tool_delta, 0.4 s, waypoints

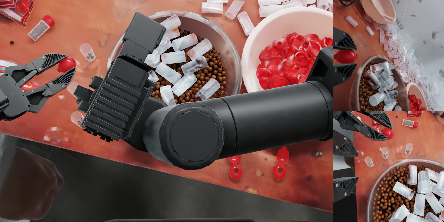R -135 640 182, -29 93 23, 86 36 -37, 39. L -228 693 289, 66 38 64, 54 36 -76, 27. Camera 864, -3 96 27, 100 3 0

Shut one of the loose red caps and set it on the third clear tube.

R487613520472518450499 L462483520493480486494
